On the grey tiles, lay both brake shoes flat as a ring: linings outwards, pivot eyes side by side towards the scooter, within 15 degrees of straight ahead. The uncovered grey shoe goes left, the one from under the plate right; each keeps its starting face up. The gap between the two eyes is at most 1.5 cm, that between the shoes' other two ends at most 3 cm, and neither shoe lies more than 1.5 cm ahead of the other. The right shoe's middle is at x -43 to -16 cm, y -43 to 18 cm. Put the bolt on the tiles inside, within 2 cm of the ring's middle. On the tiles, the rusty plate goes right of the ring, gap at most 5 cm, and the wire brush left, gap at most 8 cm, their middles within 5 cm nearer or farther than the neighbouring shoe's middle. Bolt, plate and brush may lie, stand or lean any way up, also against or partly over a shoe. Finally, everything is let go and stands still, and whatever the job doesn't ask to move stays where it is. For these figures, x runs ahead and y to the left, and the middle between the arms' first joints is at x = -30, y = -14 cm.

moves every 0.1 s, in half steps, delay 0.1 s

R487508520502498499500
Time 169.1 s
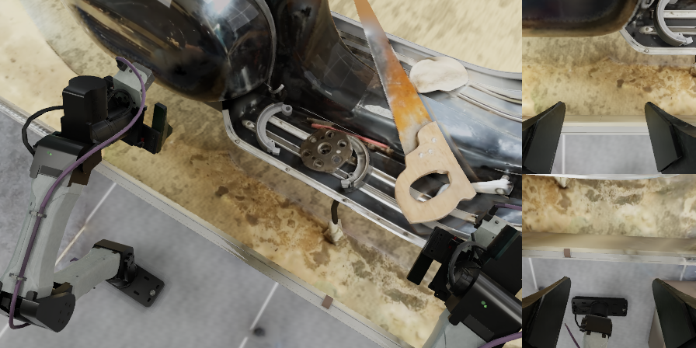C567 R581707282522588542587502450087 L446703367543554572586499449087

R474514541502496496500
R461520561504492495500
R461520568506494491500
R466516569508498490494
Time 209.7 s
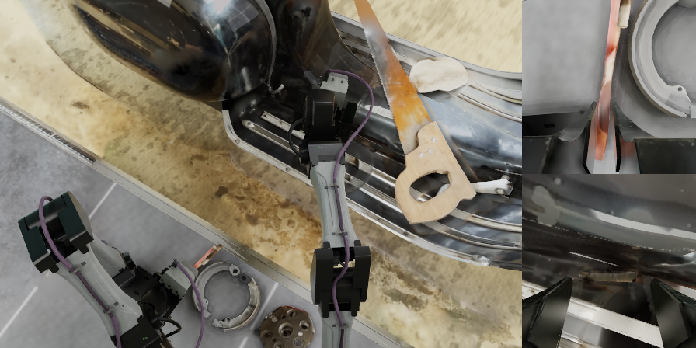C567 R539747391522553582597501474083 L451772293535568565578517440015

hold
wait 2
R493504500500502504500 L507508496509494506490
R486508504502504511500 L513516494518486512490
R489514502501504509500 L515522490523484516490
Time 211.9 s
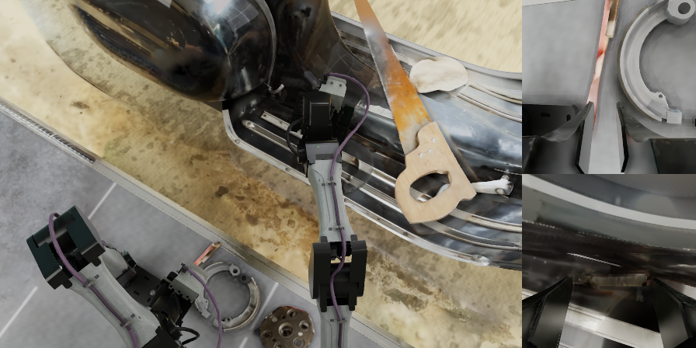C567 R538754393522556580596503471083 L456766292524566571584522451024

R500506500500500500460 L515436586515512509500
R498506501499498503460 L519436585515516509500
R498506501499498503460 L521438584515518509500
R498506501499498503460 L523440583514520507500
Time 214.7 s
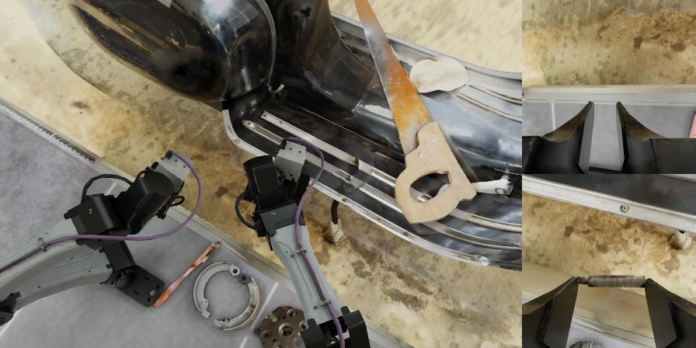C567 R507748341513572568594512469071 L448739343526562574581528449024

R478490414500510504490
R478494414500510504490
R481494415499510503490
R481496415499510503490
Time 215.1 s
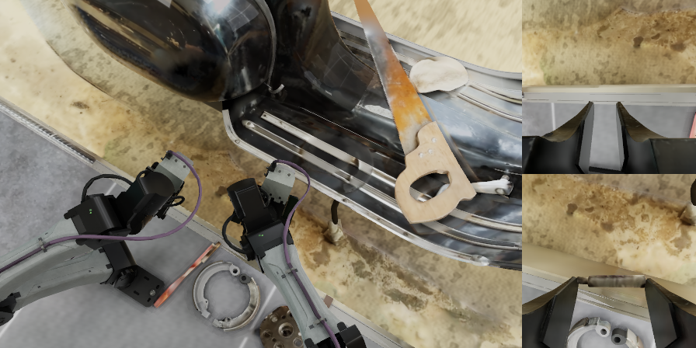C567 R500752329511575565594514468071 L448739343525563574581528448024

R481496415499510503490
R483498415499510503490
R483500415498510504490
R485502414498512504490
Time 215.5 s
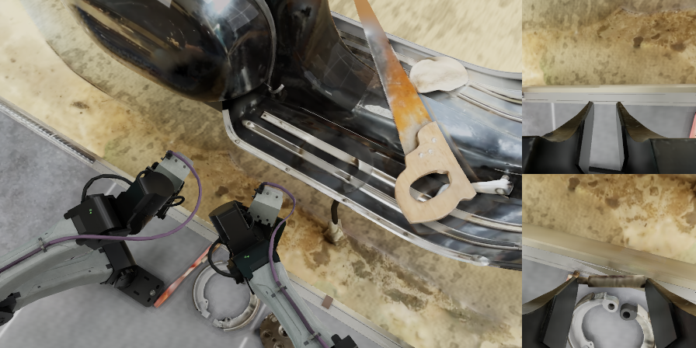C567 R493756317509578562593516467071 L448739343526562574581528448024

R487504418499512503490
R487506418499512503490
R490506418499510503490
R490506421500502500490
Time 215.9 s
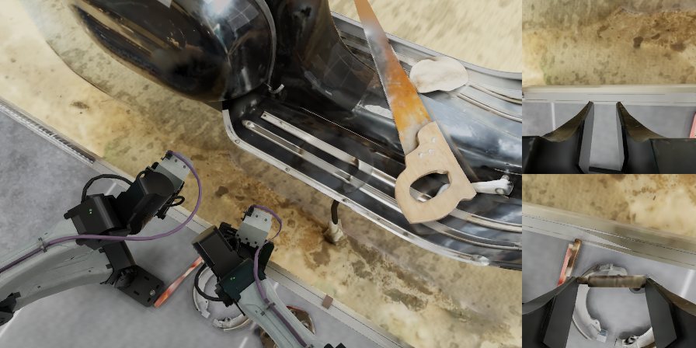C567 R485761305506581558592518465071 L448739343526562574581528448024

R492506424502496496490
R503498446504496495490
R508502457503496493490
R513504468505498492490
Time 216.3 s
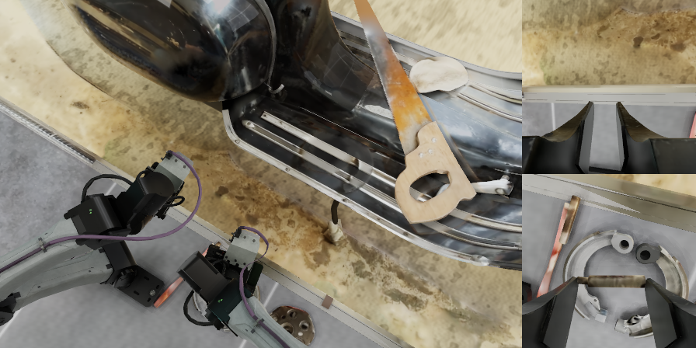C567 R480765295504583556593517468071 L448739343526562574581528448024

R510508467503496491490
R509508470503496491490
R511510481502498489490
R517512486502498489490
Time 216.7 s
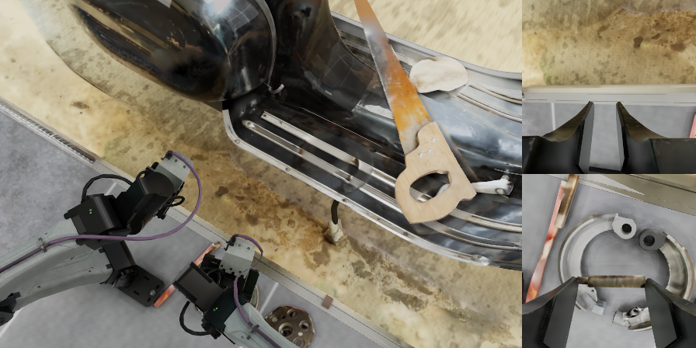C567 R478767290503584555594516471071 L448739343526562574581528448024

R520516487501500487490
R518516488501500487490
R518516488501498487490
R518516488501498487490
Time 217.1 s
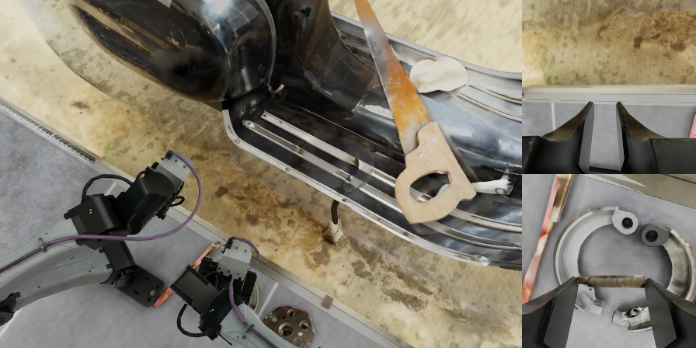C567 R477770289504585553595513472071 L448739343525563574581528448024

R518510491504498488490
R519504493505500490490
R520500494505500490490
R522498498506502491490
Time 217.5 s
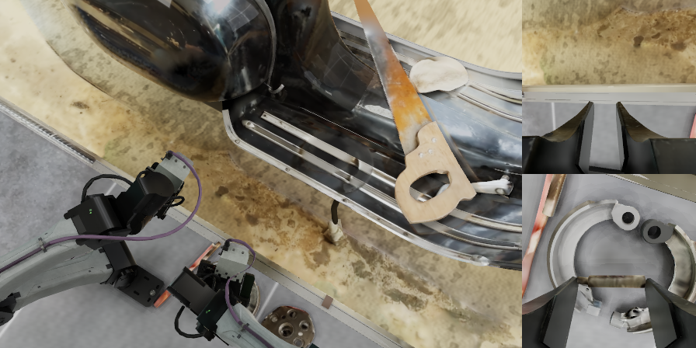C567 R477772288505585552596511473071 L448739343525563574581528448024

R522498498505502492490
R522498498505502492490
R519498497505500492490
R513494499504500495490
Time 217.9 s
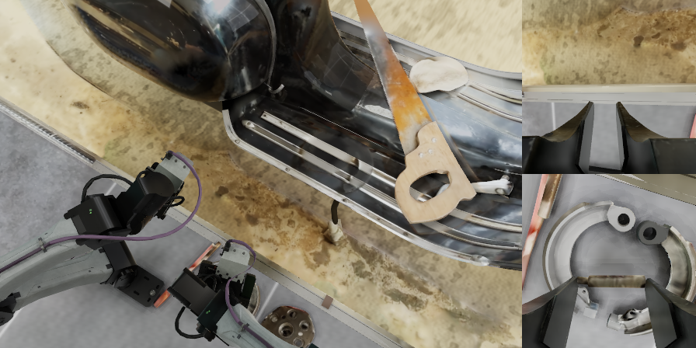C567 R478773288507585553596509473071 L448739343525563574581528448024

R507492500
R504490500
R503492498
R502492499
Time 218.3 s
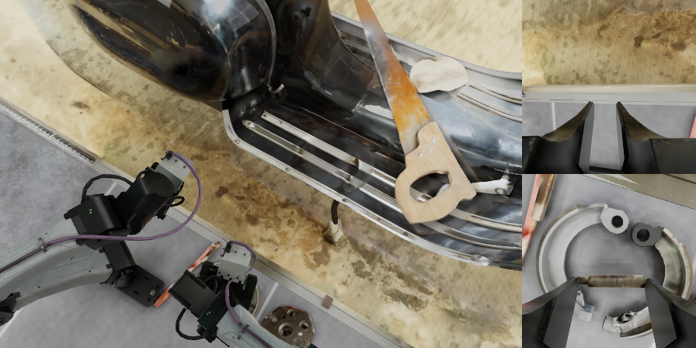C567 R480773288509584554596507472071 L448739343525563574581528448024

R499494498
hold
hold
hold
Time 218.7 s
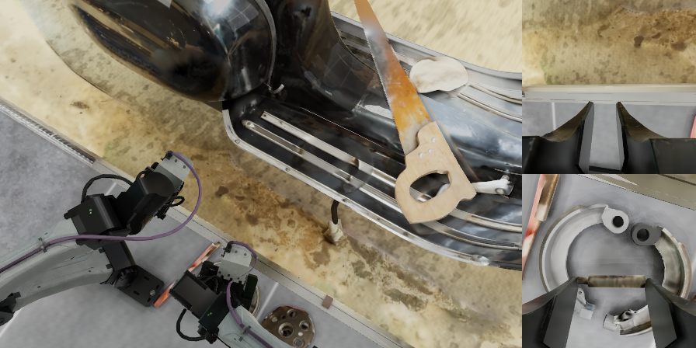C567 R479772288508584554596508472071 L448739343525563574581528449024

R502514499495500496490
R502528499492500491490
R502538499491500489490
R502546499489500486490
R499542503490500488490
R496532505492500491490
R493520507494500494490
